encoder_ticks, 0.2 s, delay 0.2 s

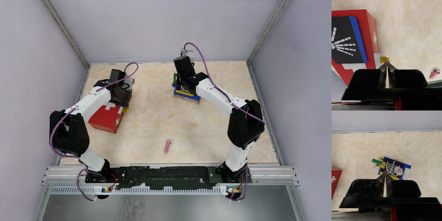R joints 32 106 89 -21 26 21, 467 -89 185, 83 1 -56, -2 -100 -4, 0. L joints -14 97 72 -41 1 3, 355 220 88, 38 -12 -92, -27 -96 1, 0. Camera -107 -19 862, 48 3 -88, 0 -100 -3
2414,3249,3061,1812,2349,2288,0,1893,3147,2865,1577,2059,2077,0

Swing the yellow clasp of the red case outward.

2416,3244,3065,1786,2347,2295,0,1942,3157,2969,1460,2061,2116,0
